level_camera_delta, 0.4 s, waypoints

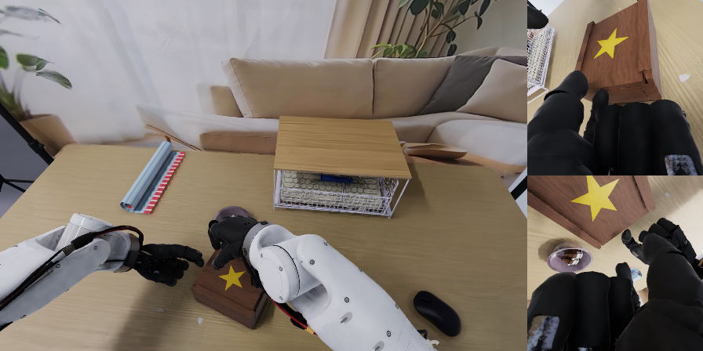R -100 558 308, -69 70 -19, 10 -17 -98, 31, tips -2 -124 208, 9 -161 201, -20 -127 106, -7 -125 94, 13 -116 90. L -158 627 335, 98 2 20, -2 100 2, 22, tips -13 139 205, 3 163 199, -19 130 106, -5 129 94, 12 123 88. Camera 719, 0 72 70, 100 1 0

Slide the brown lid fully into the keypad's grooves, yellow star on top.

R500500500500500500503t500500500i500500500r500500500 L483495507500500501502t501501500i500500500
